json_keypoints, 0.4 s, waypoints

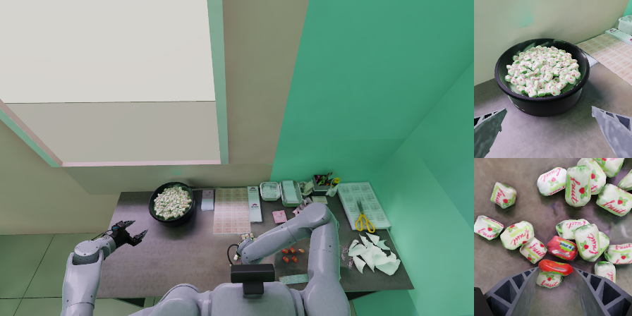R 211 -21 24, -1 0 -100, 70 -72 0, 31. L 360 493 202, 70 -41 -58, -52 -86 -2, 83. Camera -56 46 1220, 63 -2 -77, -2 -100 1
{"right": {"points": [212.0, -20.9, 143.6, 193.5, -3.0, 23.6, 229.1, -39.3, 23.5]}, "left": {"points": [276.0, 542.4, 271.0, 334.0, 448.9, 200.9, 386.9, 536.8, 202.6]}}

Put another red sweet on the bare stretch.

{"right": {"points": [212.9, -20.9, 175.7, 205.5, -13.7, 55.8, 219.5, -28.0, 55.7]}}
